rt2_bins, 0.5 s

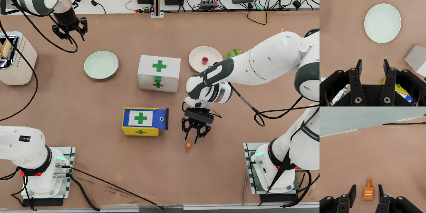R 87 -147 56, -67 27 -69, 37 93 0, 44. L 468 355 329, 0 0 -100, 33 -94 0, 49. Camera -231 7 1070, 44 -1 -90, -3 -100 0

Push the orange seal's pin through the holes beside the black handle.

0 124 130 110 128 128 128 129 128 128 128 128 128 128 112
